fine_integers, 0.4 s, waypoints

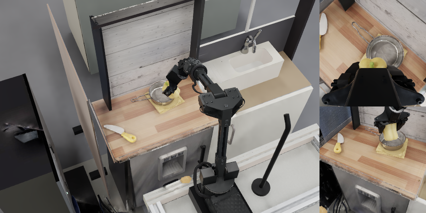R 353 -2 112, 29 31 -90, 69 -73 -3, 43. Camera -428 374 1196, 54 -23 -81, -40 -92 0
35269,-172,11176,-26925,-10612,-5860,4258

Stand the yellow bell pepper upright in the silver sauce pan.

39359,720,10297,-23776,-9859,-11196,0
